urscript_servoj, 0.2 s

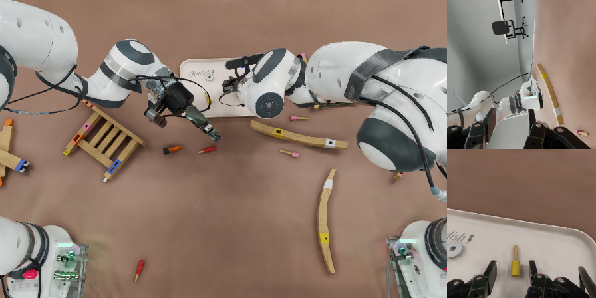R joints 57 46 -18 -98 -100 169 133, 545 -27 20, 67 18 -72, 26 -97 0, 42. L joints -14 33 -20 -117 -68 99 -111, 276 45 176, -70 -70 -14, 24 -4 -97, 40. Camera -82 7 1034, 35 2 -94, -1 -100 -2
servoj([0.9930, 0.8005, -0.3118, -1.7154, -1.7516, 2.9498, 2.3142]) # right
rq_move(128) # right
servoj([-0.2465, 0.5766, -0.3442, -2.0492, -1.1830, 1.7244, -1.9366]) # left
rq_move(135) # left

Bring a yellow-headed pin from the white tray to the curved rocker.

servoj([0.9988, 0.7975, -0.3160, -1.7209, -1.7503, 2.9461, 2.3159]) # right
rq_move(134) # left
